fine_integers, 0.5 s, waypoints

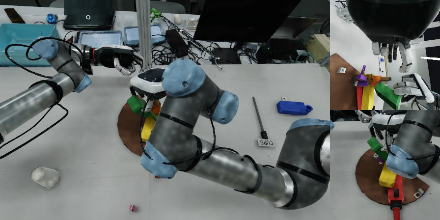R 566 14 262, -23 47 -85, 88 47 2, 63, tips -29 98 197, -29 176 197, -52 159 185, -19 106 114, -62 116 85. L 713 38 270, -68 -57 46, -49 82 28, 54, tips -66 -95 181, -64 -168 184, -84 -159 173, -37 -102 119, -79 -117 77. Camera 186 -29 844, 50 -7 -86, -6 -100 5
56644,1397,26213,-13633,-22713,-4065,6313,-2874,9850,19676,-2851,17557,19691,-5154,15934,18498,-1860,10603,11394,-6217,11613,8476,71294,3755,27036,5320,-9588,3346,5442,-6630,-9517,18079,-6423,-16849,18416,-8369,-15903,17287,-3704,-10188,11915,-7949,-11695,7692

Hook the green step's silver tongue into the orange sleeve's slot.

56256,2000,25922,-13946,-23165,-3659,1671,-2867,9803,19695,-2859,17506,19680,-5154,15918,18490,-1850,10610,11382,-6215,11615,8474,71291,3768,27023,5307,-9596,3343,6042,-6633,-9546,18066,-6424,-16800,18400,-8369,-15900,17286,-3683,-10196,11894,-7946,-11697,7689
